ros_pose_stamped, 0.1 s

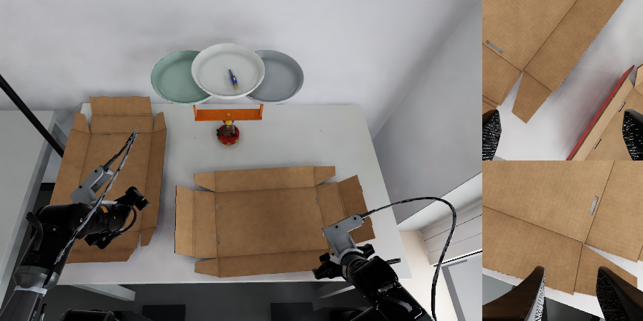R 154 -250 84, 33 3 -94, 39 -91 11, 42. L 225 236 155, 34 -18 -92, 63 -68 37, 94. Camera -3 1 850, 48 -3 -87, 1 -100 3
right_pose: {position: {x: 0.1540, y: -0.2501, z: 0.0841}, orientation: {x: 0.963, y: 0.208, z: 0.168, w: 0.022}}
right_gripper: {position: 0.0421}
left_pose: {position: {x: 0.2247, y: 0.2356, z: 0.1549}, orientation: {x: 0.909, y: 0.369, z: 0.125, w: 0.150}}
left_gripper: {position: 0.0938}

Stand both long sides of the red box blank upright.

right_pose: {position: {x: 0.1523, y: -0.2565, z: 0.0881}, orientation: {x: 0.964, y: 0.211, z: 0.156, w: 0.037}}
right_gripper: {position: 0.0417}
left_pose: {position: {x: 0.2190, y: 0.2295, z: 0.1620}, orientation: {x: 0.909, y: 0.368, z: 0.111, w: 0.160}}
